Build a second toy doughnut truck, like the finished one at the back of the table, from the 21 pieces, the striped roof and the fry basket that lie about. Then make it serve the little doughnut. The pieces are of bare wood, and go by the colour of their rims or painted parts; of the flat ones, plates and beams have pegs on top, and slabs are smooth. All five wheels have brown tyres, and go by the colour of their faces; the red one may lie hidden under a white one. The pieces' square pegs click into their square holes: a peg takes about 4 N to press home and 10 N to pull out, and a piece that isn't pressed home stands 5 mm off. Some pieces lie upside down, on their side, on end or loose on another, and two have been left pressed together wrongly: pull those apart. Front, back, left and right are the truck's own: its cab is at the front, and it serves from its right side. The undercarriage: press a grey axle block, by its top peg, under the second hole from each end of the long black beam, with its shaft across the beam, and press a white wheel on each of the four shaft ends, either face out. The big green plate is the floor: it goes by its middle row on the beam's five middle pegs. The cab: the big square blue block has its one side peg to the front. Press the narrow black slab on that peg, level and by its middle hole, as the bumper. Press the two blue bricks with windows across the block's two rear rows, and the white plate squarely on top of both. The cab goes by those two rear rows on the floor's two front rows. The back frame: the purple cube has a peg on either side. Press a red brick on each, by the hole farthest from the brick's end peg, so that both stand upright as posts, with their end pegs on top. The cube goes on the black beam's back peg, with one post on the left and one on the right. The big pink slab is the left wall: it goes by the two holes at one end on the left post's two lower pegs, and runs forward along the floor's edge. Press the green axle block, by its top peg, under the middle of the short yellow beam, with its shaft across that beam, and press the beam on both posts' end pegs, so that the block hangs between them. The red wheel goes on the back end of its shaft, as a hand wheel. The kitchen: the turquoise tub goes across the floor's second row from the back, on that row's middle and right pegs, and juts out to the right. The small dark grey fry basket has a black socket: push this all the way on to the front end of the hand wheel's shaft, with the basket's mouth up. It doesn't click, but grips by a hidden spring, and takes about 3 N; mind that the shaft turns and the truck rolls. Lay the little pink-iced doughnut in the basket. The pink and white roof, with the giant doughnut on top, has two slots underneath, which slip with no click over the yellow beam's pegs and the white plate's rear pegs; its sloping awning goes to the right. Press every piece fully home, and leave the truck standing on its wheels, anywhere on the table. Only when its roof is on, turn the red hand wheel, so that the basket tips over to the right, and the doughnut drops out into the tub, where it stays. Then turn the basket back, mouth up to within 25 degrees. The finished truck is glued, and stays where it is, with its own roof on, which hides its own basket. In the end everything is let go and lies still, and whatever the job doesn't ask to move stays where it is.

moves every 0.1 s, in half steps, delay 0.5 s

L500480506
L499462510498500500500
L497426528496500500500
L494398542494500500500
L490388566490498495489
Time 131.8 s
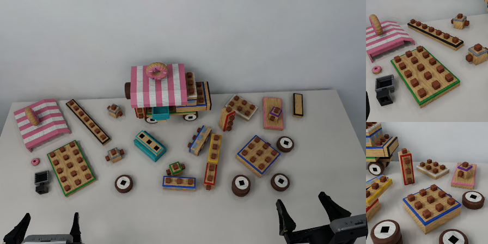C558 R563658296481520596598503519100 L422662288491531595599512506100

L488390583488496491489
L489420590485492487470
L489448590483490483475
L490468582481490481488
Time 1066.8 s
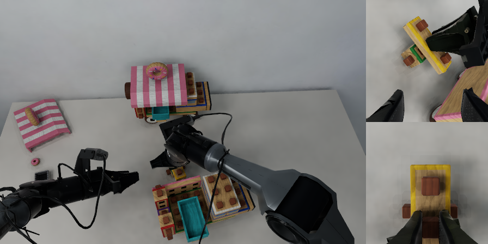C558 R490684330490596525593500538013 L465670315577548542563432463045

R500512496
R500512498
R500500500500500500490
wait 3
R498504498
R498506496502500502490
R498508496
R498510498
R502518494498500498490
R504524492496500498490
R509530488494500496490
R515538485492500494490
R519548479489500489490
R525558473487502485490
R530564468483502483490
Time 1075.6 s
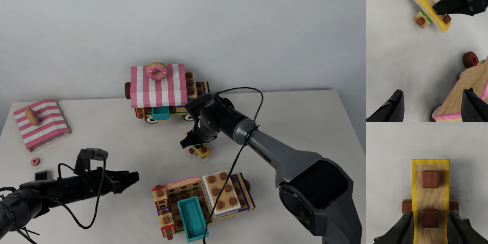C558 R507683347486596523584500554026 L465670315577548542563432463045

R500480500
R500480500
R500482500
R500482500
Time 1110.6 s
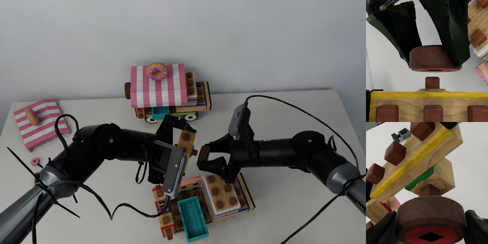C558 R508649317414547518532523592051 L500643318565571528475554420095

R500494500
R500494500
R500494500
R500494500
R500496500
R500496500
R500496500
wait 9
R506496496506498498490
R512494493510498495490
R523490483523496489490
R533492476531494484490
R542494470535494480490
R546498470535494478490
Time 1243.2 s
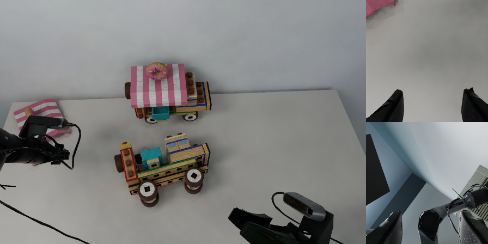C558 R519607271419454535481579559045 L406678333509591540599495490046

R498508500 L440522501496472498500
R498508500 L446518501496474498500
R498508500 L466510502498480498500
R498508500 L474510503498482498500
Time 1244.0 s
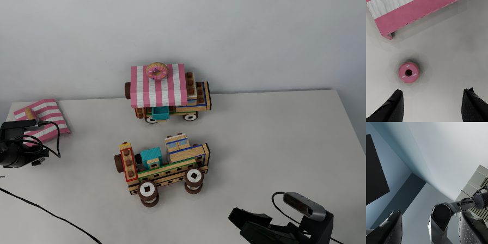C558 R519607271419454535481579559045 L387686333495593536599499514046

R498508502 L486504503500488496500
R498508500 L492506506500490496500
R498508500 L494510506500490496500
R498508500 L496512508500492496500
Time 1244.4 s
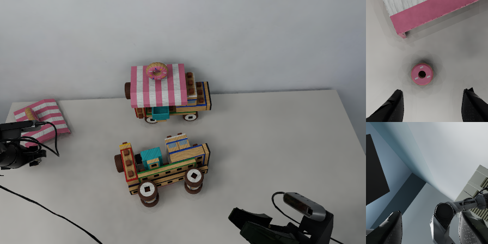C558 R519607271419454535481579559045 L384689333494593535598500518046

R498508500 L498508506500492496500
R498508500 L500502504500492496500
R498508500 L500500504500492496500
R498508500 L502500502498492494500
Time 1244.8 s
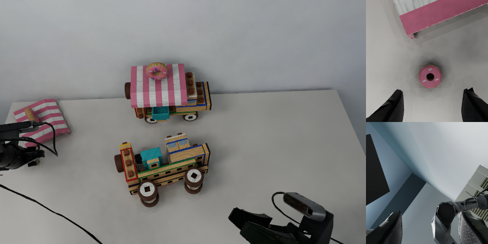C558 R519607271419454535481579559045 L382690334492593535598501520046

R498508500 L502500502498492494500
R498508500 L502500502498494494500
R498508500 L502500500498494494500
R498508500 L502500500498494494500
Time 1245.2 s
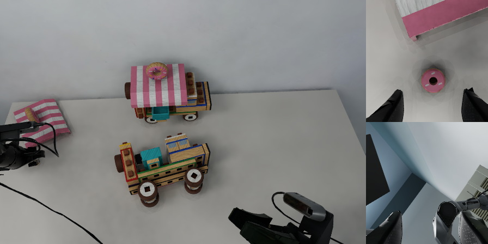C558 R519607271419454535481579559045 L381691334492593535598501520046

R498508500 L502500500498494494500
R498508500 L502500500498494494500
R498508500 L502500500498492494500
R498508500 L502500498498494496500
R498508500 L504500498498494494500
R498508500 L504500498498494496500
R498508500 L504500498498494496500
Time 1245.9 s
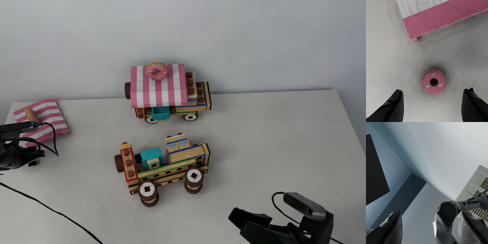C558 R519607271419454535481579559045 L381691335492593535598501521046

R498508500 L504500498498494496500
R498508500 L504500498498496496500
R498508500 L504500498
R498508500 L504500498
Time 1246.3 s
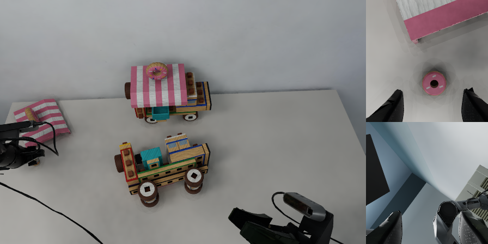C558 R519607271419454535481579559045 L381691335492593536598501521046

R498506500 L504500498
R498506500 L504500498
R498506500 L504500498
R498506500
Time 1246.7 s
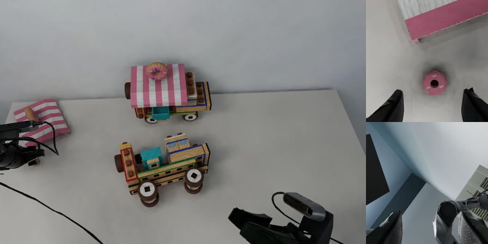C558 R519607271419454535481579559045 L381691335492593535598500522046

R498506500
R498506500
R498506500
R499492514502506496500 L500506502
R501478528502512494500 L500512504
R506456544504522494500 L500520506
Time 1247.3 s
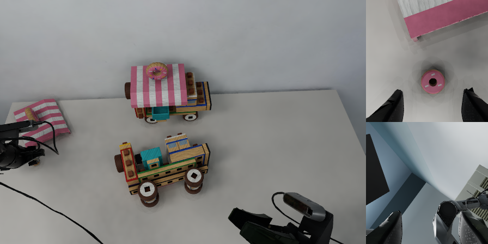C558 R519607271419454535481579559045 L382691334492593535597499523046

R513440553504528494500 L497524510
R517438553506528494500 L495522512
R527438556504532494500 L497522514
R531438556504532494500 L497522516
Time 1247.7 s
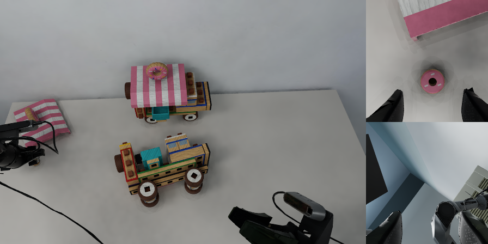C558 R519607273419455538484579560045 L382692334493594534597499524046

R530444546504528494500 L497520514
R534446544502526496500 L497518514
R536446538504526494500 L497516516
R532454530504522496500 L497512516
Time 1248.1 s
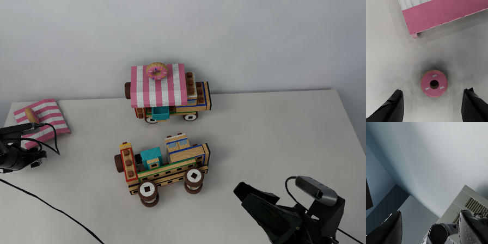C558 R521597281424457548496577563045 L381696335493594533597498525046

R527462521504518496500 L497510514
R515478511502510496500 L497504512
R510486505502506498500 L499502510
R506492502 L500502508
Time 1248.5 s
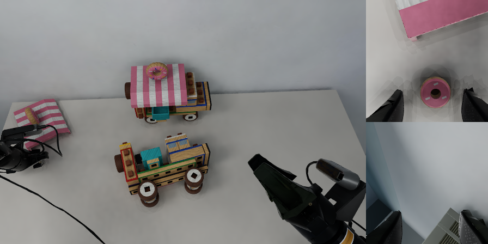C558 R525589289431458559508576564045 L381700335493594533597498525046

R506492500 L500502506
R506492500 L500502506502502500460
R504492498 L500502506502502500460
R504492498 L500502504502502500469
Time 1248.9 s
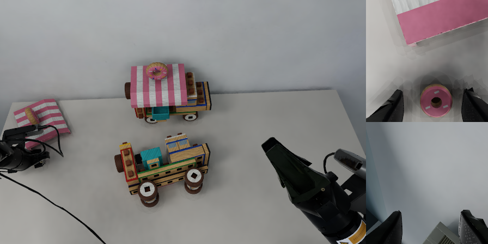C558 R528585291434459563514576564045 L381701336493594533597498525046

R504492498 L502502502500502500478
R504492498 L502502502500502500478
R504492498 L502502502500500500478
R504492498
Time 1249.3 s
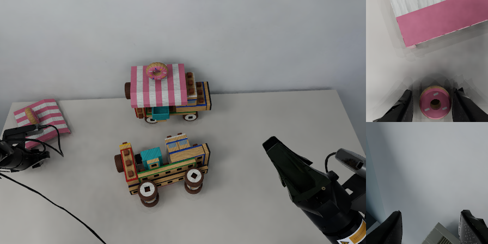C558 R528585292434459563514576564045 L381700337493594534597498524023

R504492498
R504492498
R502494498
R502496500 L500492500
L500482500
L512462505500504500490
L523442511502508502490
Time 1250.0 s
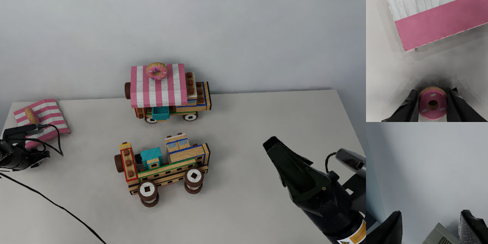C558 R529584291435458563514575564045 L381700337493594534597498524023

L547438521504514502490
L567444528504520502490
L577452530504522502490
L581458526504522500490
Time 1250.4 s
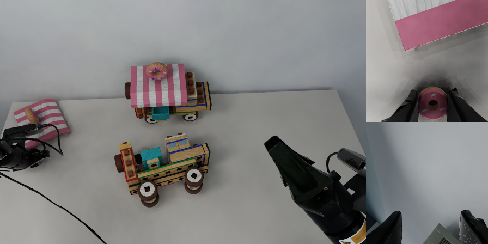C558 R529584291435458563514575564045 L381700337494594533597497524022

L581456524504522500490
L583456522504522500490
L555464515504514502490
L555466511504514502490
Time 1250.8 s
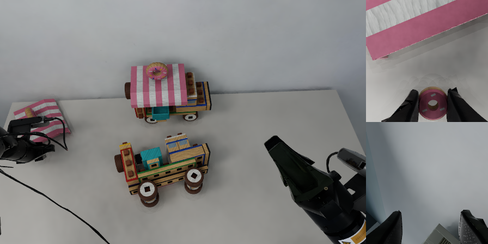C558 R529584291435458563514575564045 L392692341498594534599498514022

L564462509504516502490
L576458510504520500490
L558464509504516500490
L558464505504516500490
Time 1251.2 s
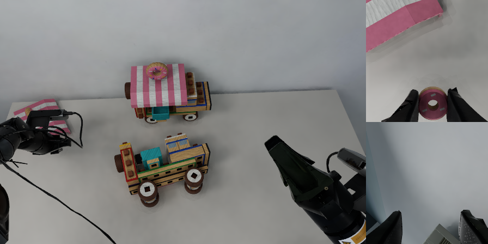C558 R529584291435458563514575564045 L404688345502594535600497503022

L566462504504516500490
L578458502504520502490
L558464501504514502490
L558464497504516500490
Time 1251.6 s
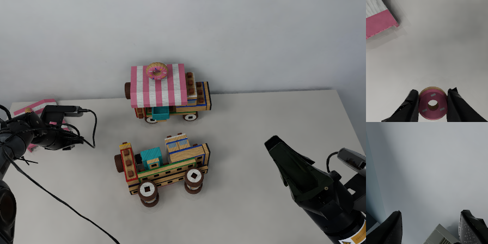C558 R529584291435458563514575564045 L414684346505594535600497494022

L564462493504516500490
L577456492504520500490
L558464495504516500490
L557466491504516500490
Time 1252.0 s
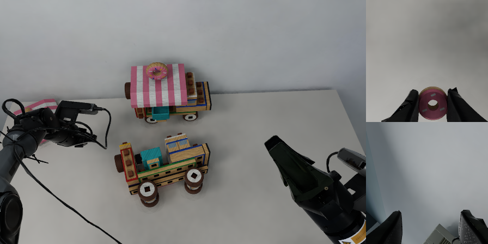C558 R529584291435458563514575564045 L425681346508594534599497485022

L563464485504516500490
L575458482504520500490
L557464487504514500490
L555466483504514500490
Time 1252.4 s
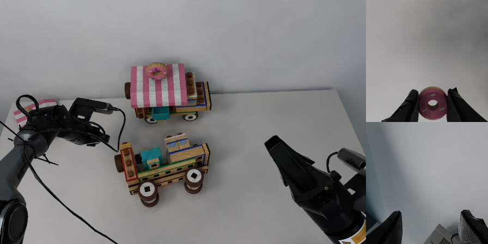C558 R529584291435458563514575564045 L436677345512593534597497476022

L561466477504518500490
L574464472504520500490
L555470479504516500490
L553470477504516500490
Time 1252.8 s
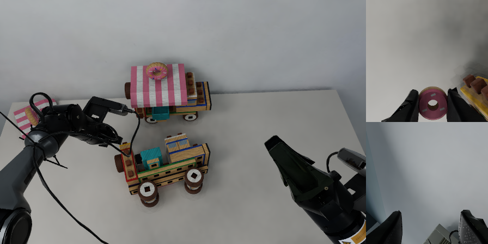C558 R529584291435458563514575564045 L446673343515593533594497467022

L560468469504518500490
L570464464504520500490
L552470473504514500490
L550472469504514500490
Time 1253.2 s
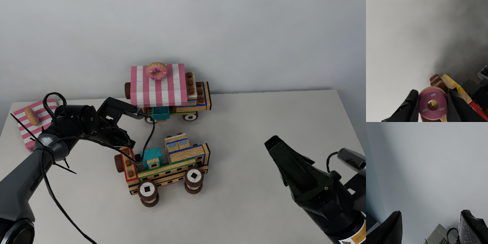C558 R529584291435458563514575564045 L456670339518593531591497458022

L554472461504518500490
L565470453502522500490
L550478461500516500490
L553482451498516500490
